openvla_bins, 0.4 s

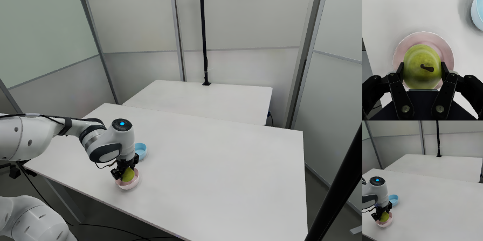R -265 259 925, -15 71 69, 63 -47 62, 65. Camera 755, -13 -83 -55

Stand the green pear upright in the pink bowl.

129 135 133 128 128 128 71
